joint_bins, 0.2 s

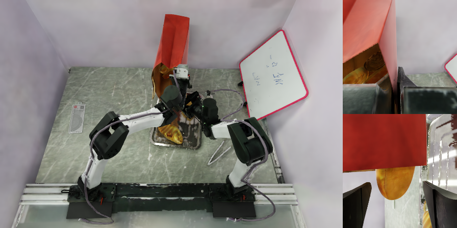R joints 20 102 39 49 -15 68, 404 -77 122, 80 56 -22, 1 -38 -92, 70. L joints -52 122 90 52 -38 6, 464 -93 304, 95 -17 27, -21 -97 13, 3. Camera -166 -12 971, 51 -3 -86, -1 -100 3

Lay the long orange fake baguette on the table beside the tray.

129 133 133 128 129 128 205 128 128 128 128 128 128 0
